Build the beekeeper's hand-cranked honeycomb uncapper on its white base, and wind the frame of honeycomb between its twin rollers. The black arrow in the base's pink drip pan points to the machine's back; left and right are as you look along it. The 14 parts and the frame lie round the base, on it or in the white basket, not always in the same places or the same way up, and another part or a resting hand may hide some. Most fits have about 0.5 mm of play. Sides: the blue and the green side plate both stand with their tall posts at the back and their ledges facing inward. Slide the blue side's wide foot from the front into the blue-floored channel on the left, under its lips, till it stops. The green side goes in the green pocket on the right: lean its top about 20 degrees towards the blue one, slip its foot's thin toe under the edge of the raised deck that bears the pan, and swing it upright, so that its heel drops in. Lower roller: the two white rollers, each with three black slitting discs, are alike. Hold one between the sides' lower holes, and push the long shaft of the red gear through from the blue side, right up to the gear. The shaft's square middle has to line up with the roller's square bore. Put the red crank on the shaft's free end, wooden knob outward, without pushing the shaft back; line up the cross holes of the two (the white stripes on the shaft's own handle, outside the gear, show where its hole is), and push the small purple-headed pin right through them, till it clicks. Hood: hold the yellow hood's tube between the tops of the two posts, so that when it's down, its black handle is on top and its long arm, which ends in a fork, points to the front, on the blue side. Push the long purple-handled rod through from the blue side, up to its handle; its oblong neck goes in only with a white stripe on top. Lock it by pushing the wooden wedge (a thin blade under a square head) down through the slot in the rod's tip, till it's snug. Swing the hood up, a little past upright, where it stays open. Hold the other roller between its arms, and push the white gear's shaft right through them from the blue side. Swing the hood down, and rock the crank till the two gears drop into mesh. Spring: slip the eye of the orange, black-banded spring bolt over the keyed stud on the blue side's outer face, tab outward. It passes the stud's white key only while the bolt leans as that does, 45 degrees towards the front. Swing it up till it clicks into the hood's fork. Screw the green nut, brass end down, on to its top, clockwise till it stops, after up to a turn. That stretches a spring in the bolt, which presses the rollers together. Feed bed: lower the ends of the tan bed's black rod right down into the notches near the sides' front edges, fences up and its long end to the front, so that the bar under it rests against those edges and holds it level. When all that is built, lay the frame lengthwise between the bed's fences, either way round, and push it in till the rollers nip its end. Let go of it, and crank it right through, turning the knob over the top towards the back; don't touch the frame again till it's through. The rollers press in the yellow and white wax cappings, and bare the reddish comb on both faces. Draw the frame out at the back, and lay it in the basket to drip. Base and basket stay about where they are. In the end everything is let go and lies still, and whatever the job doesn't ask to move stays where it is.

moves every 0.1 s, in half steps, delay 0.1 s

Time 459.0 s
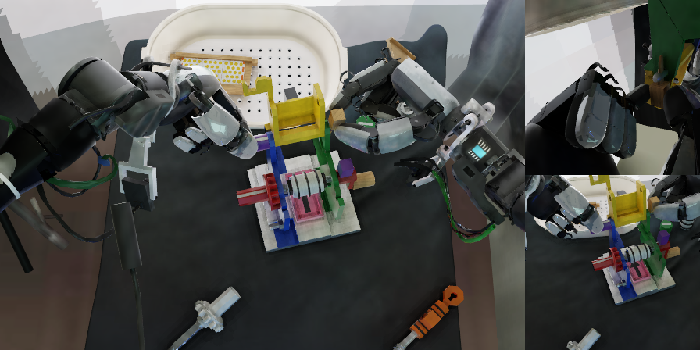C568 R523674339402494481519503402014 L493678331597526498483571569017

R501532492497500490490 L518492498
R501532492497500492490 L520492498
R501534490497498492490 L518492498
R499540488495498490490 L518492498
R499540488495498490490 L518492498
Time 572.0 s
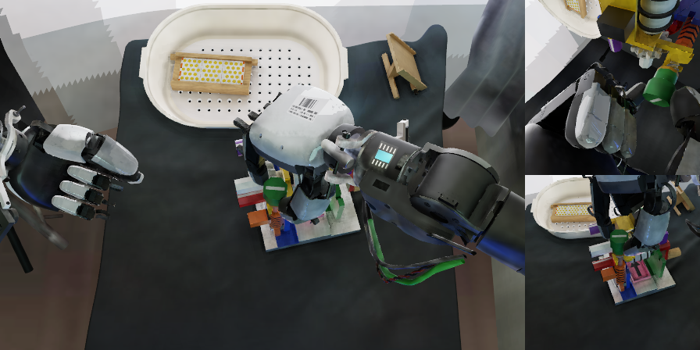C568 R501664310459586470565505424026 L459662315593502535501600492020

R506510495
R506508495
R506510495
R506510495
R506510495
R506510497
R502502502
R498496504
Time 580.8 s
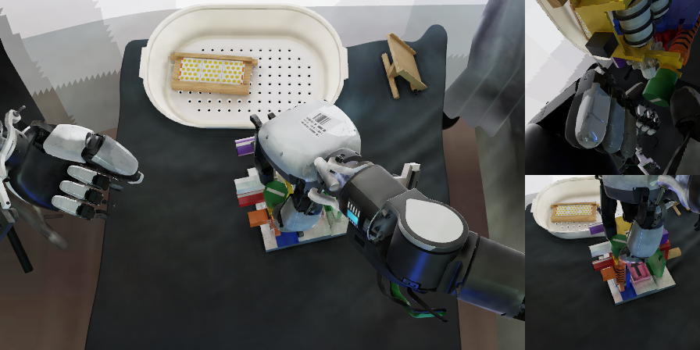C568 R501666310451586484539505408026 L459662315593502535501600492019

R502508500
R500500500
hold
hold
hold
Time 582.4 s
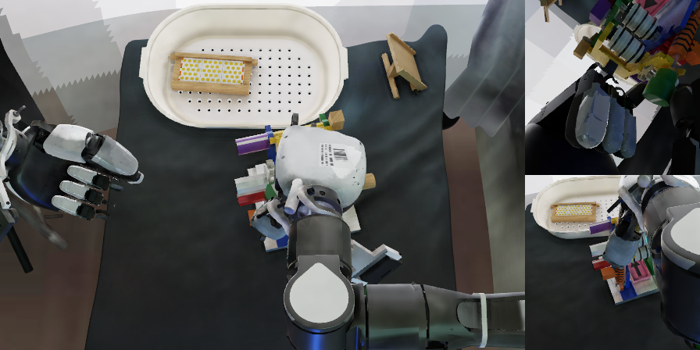C568 R501667310452586520468504406026 L459662315593502535501600492019

R498500498500502500523
R500500500500500500514
R500500500500500500509
R500500500500500500506
R500500500500500500505
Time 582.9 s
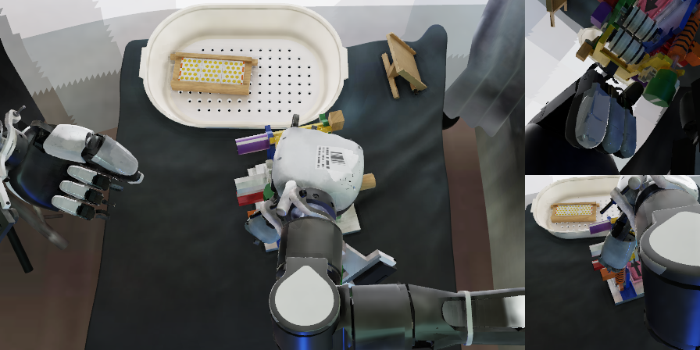C568 R501667310453586520467504406043 L459662315593502535501600492019

R500500500500500500505
R500500500500500500505
R500500500500470500505
R502502500500438498500
R512500503500428500500
R521500508500432502500
R519498510500430504500
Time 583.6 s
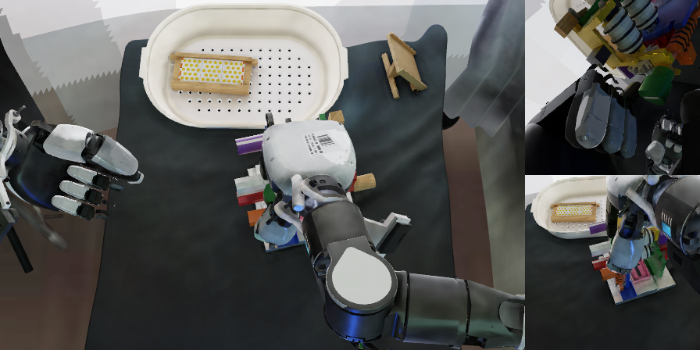C568 R500667310451587497514505401044 L459662315593502535501600492019

R515498510498430504500
R511496511498458504460
R505492510499490508460
R505498506500500502469
R502498500500500500478
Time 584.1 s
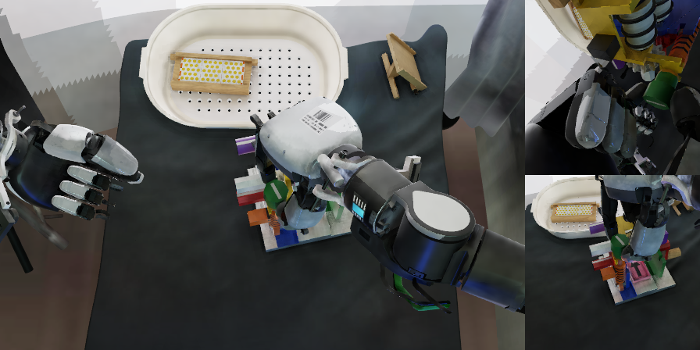C568 R502667311453586482543504410027 L459662315593502535501600492019

R502498500500500500478
R502500500500500500478
R498500496500522500490
R493502493500544500490
R495502490502552496490
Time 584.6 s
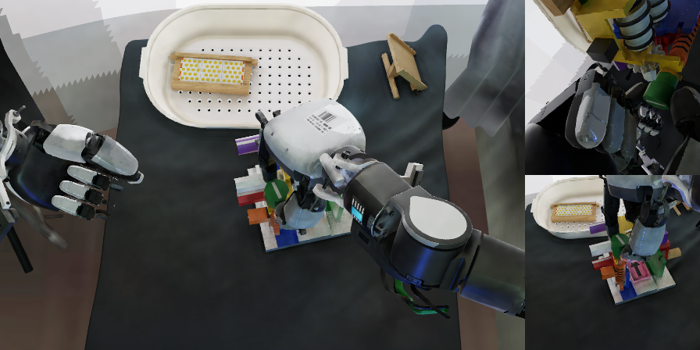C568 R502667311449585488528503404026 L459662315593502535501600492019

R493502491502552496490
R493500493502552498490
R491498495502552498490
R493498495502554498490
R494500497500556496490
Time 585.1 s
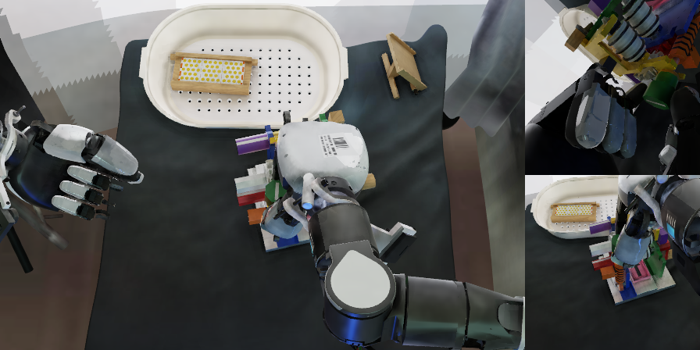C568 R502667310450585513481504402026 L459662315593502535501600492019

R494500497500532496490
R492498497500510498490
R496498498
hold
hold
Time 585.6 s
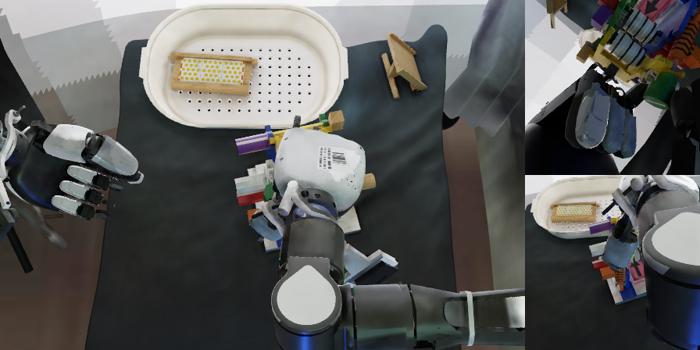C568 R502667310454586520467504406026 L459662315593502535501600492019

hold
hold
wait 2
R498500500500500500528
R498500500500498500528
R500500498500468498522
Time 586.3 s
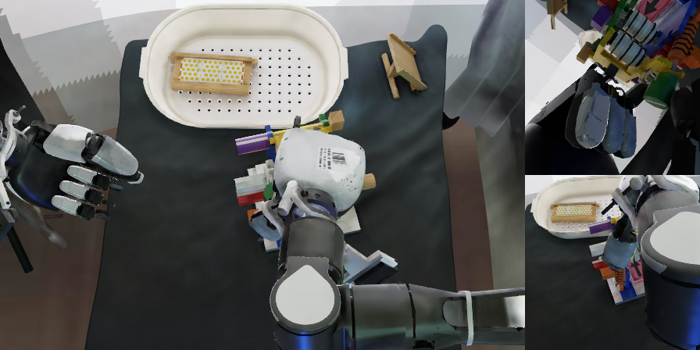C568 R501667310453586520467504406035 L459662315593502535501600492019

R506504499502440498514
R517502504500430500509
R525504509500432500507
R523502512498432502505
R519500512500430502505
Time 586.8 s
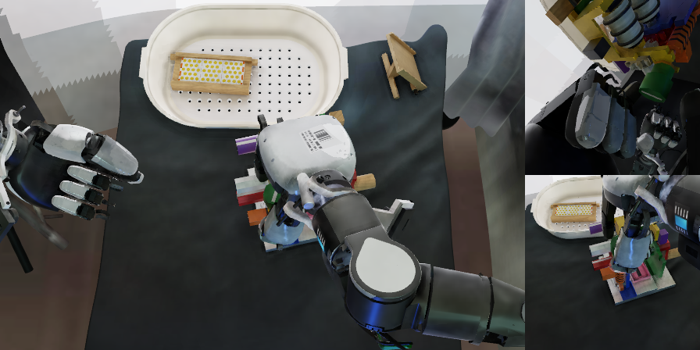C568 R500667309452587491527505404044 L459662315593502535501600492019

R515498512498460504460
R509496511499490506460
R509502505498502500467
R506502501500502498478
R504502502500500498478
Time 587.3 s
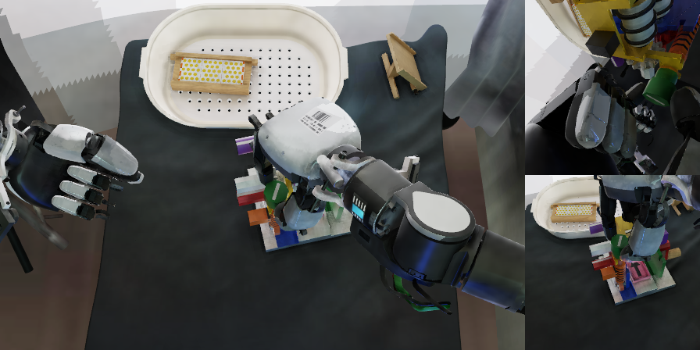C568 R501667311452586482543505410026 L459662315593502535501600492019

R504502502500500500478
R500504496500522500490
R497504494500544500490
R497504494503552494490
R497502494502554496490
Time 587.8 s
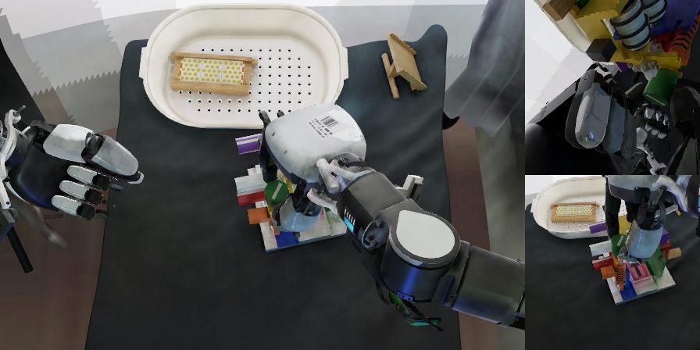C568 R501667311448585493519504402026 L459662315593502535501600492019

R495500494502554496490
R495498494502554498490
R495500494500554498490
R498502496498556496490
R496502496500534496528
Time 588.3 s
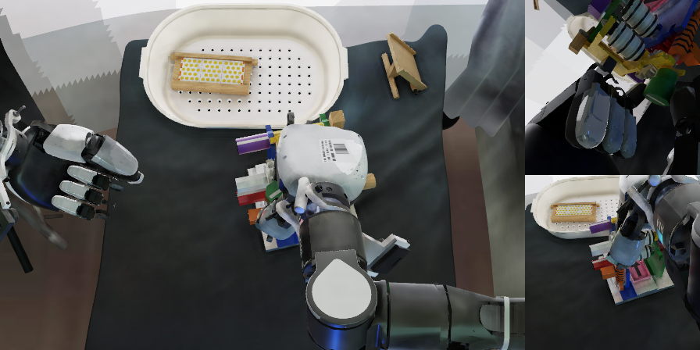C568 R502667311450585518472504404026 L459662315593502535501600492019

R496502496500512496528
R498502498500500498522
R500502500500500500514
R500502500498500500509
R500500498498500498507
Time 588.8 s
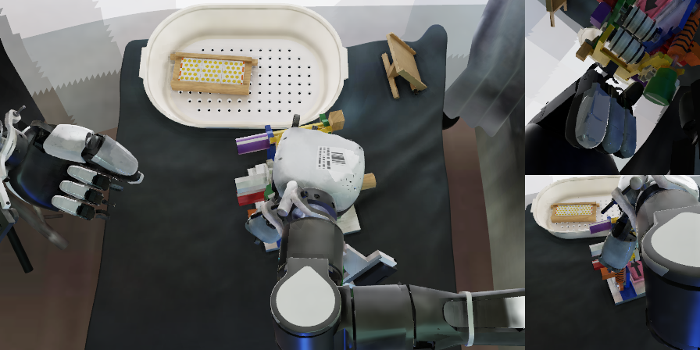C568 R501667310453586521467504406043 L459662315593502535501600492019

R500500500500500500505
R498500500500500500505
R500502498500500500505
R502500498500468498500
R504502498500438498500
R513500505500428502500
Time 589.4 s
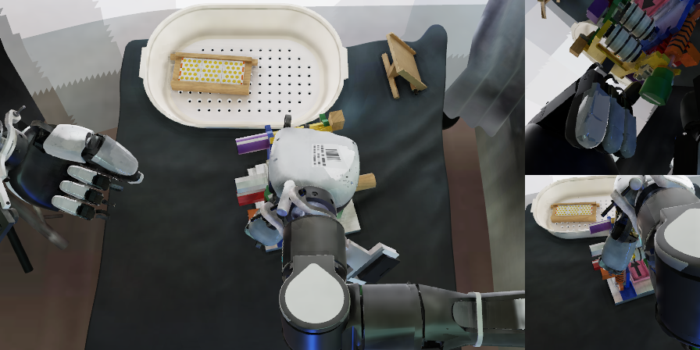C568 R499667310451587509488504401044 L459662315593502535501600492019

R521500512500432502500
R519500510500432502500
R515498510498430504500
R511496509498460504460
R505492512499492508460
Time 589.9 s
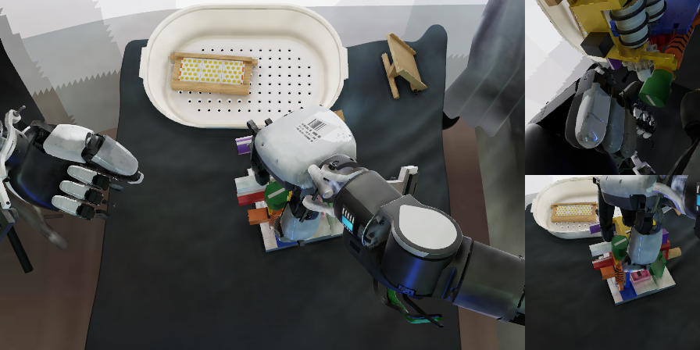C568 R501667310454587483541504409040 L459662315593502535501600492019

R505498506500500502467
R502500502500500500478
R500500500500500500478
R500498500500500500478
R498500496500522500490
R495500492498544502490
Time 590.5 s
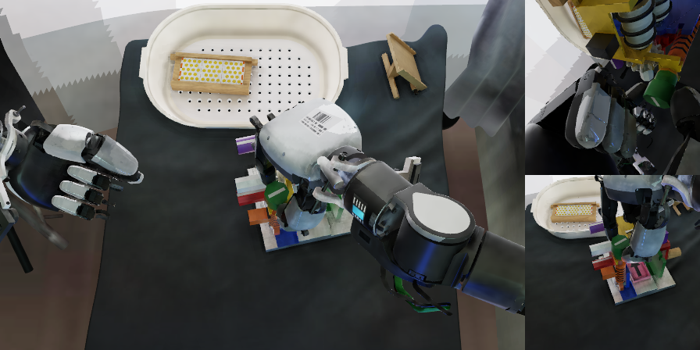C568 R502667311450585484537503407027 L459662315593502535501600492019

R495502492504550496490
R495502492504552496490
R493500495502554498490
R493498495502554498490
R493500495500554496490
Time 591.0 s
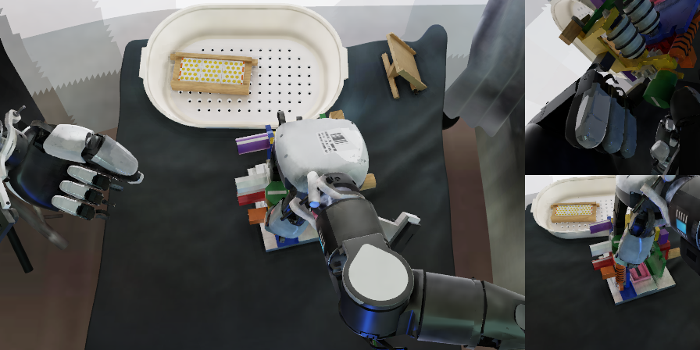C568 R502667310448585508490504401027 L459662315593502535501600492019

R496500496500556496490
R494498499500534498528
R494500499500510498528
R498500500500500498522
R500500500500500498513
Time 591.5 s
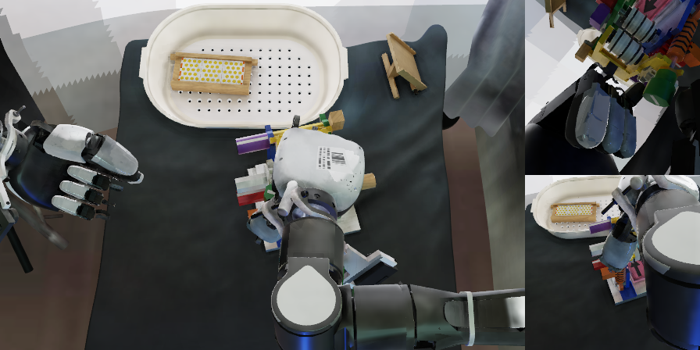C568 R501667310453586520467504406039 L459662315593502535501600492019

R500500500500500500509
R500500500500500500507
R500500500500500500506
R500500500500500500505
hold
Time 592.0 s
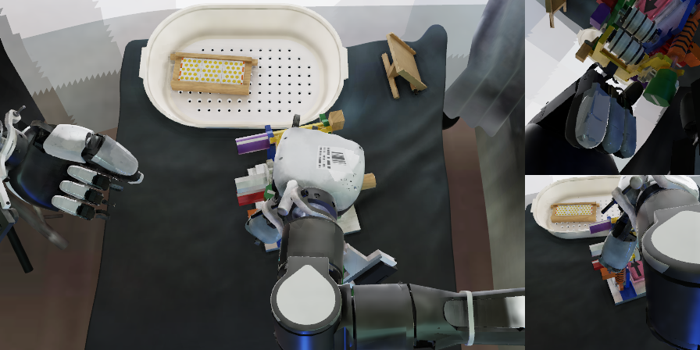C568 R501667310453586520467504406044 L459662315593502535501600492019

R502502498500470498500
R504502498502438498500
R512500503500428502500
R521502510500430502500
R517500510500432502500
R515498510498430502500
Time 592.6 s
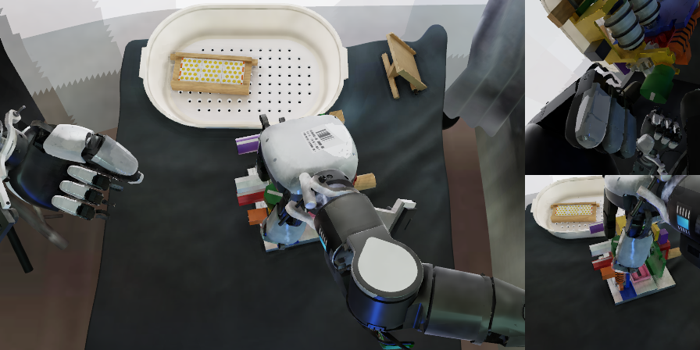C568 R500667310451587494520505402044 L459662315593502535501600492019

R511496509498460504460
R505492510497492508460
R504498504500500502469
R500498500500500502478
R500500500500500500478
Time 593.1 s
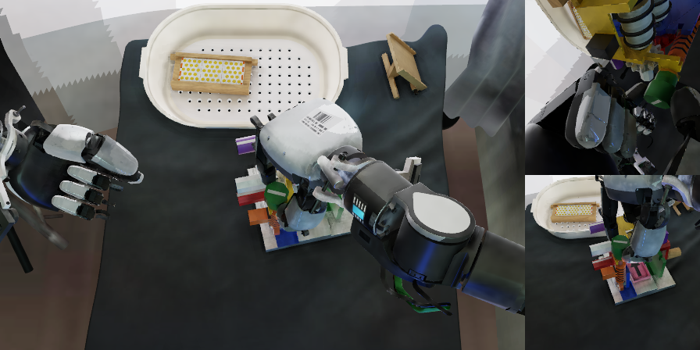C568 R502667311453586482543504410027 L459662315593502535501600492019

R500500500500500500478
R498500496500522500490
R493500493500542500490
R495502492504550496490
R495502492502552498490
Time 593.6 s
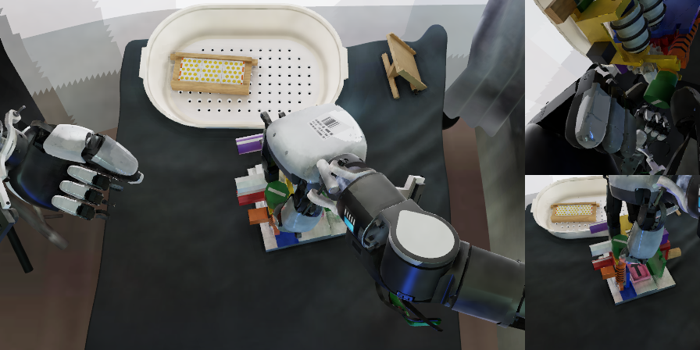C568 R502667311449586493519504402027 L459662315593502535501600492019

R493500495502554498490
R493498495502554498490
R493498495502554498490
R494500497500556498490
R494500499500534496490
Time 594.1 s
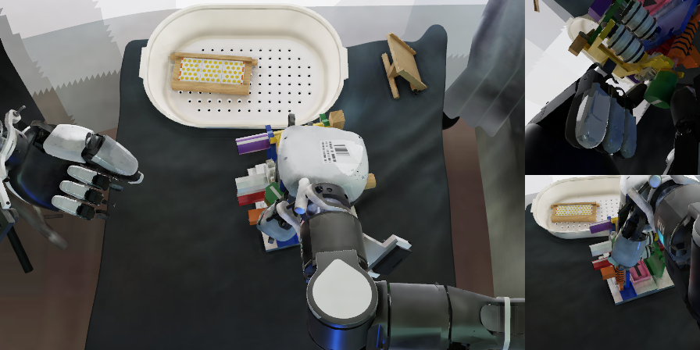C568 R502667310451585517472503404027 L459662315593502535501600492019

R494500499500510496490
hold
hold
hold
R498498500500502500528
R498500500500502500528
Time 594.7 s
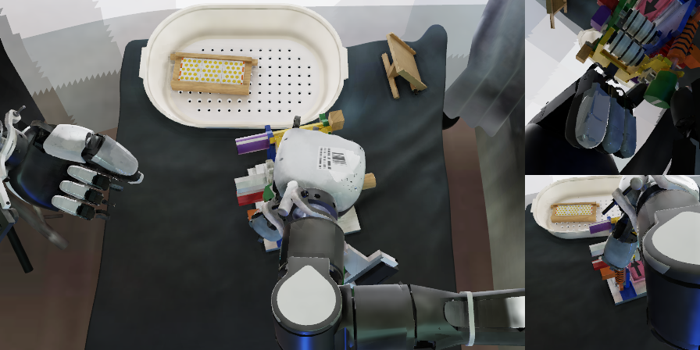C568 R502667310454586520466504406027 L459662315593502535501600492019

R498500500500500500522
R500500500500500500513
R502500500500500500509
R502500500500500500507
R502500500500500500505
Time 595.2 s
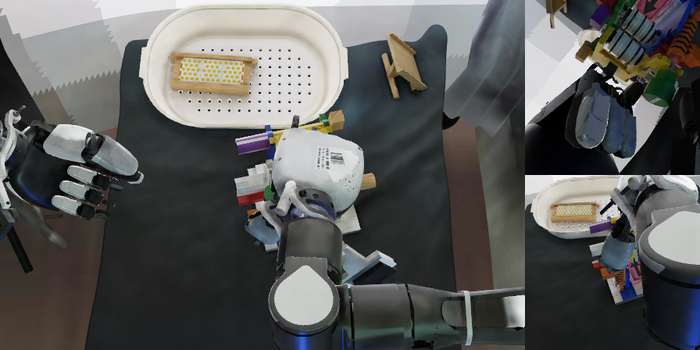C568 R501667310454586520466504406044 L459662315593502535501600492019

R500500500500500500505
R500500500500500500505
R502502500500470500500
R502502498502438498500
R512502503500428500500
R519502508498430502500
R517500510498430504500
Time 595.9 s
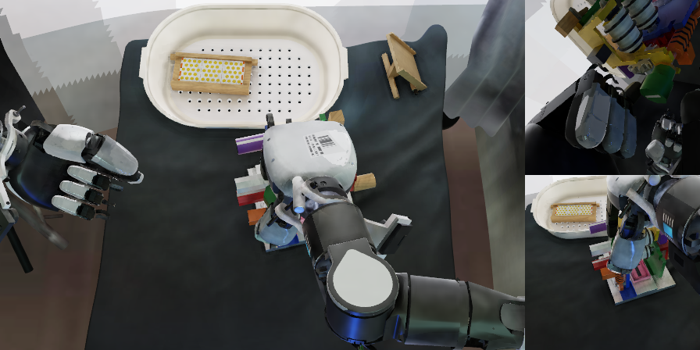C568 R500667309451587497514505401044 L459662315593502535501600492019

R515498510498430504500
R511496509498460504460
R505492510499490508460
R504498504500500502467
R500500500500500500478
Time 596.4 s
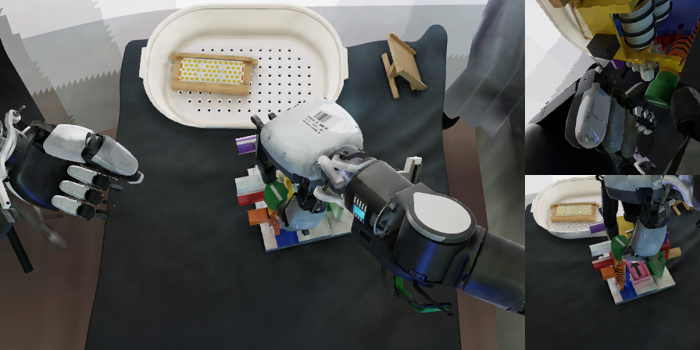C568 R502667311453587482543505410027 L459662315593502535501600492019

R500500500498500500478
R500500500498500500478
R496500496500516502490
R493502493500530500490
R495502492504518496490
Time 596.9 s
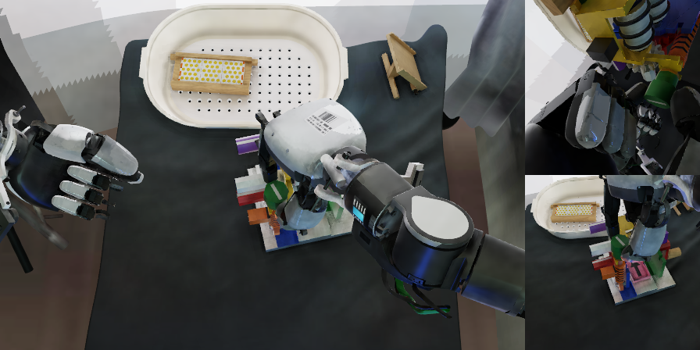C568 R502667311450585485535504406027 L459662315593502535501600492019

R495502492
R498502496
R496502496
R496500496
R496500496
R498502496
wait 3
R498498498500508500490
R496496498500514502490
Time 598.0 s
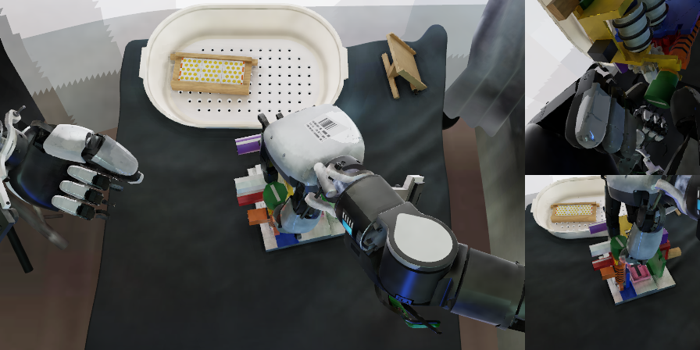C568 R502667311451586490528505404027 L459662315593502535501600492019

R496498498500518500490
R498498498500518500490
R498498498500518500490
R498498500500518500490
R496498500500518500490
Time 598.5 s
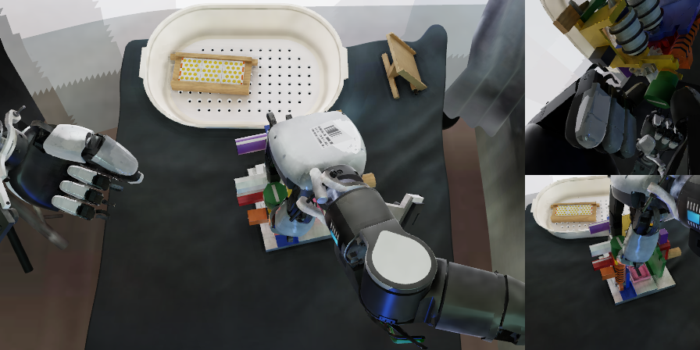C568 R502667310450586498512504401027 L459662315593502535501600492019

R498500500500518500490
R498498500502518500490
R498498500502518500490
R498500498500518500490
R498500498500518500490
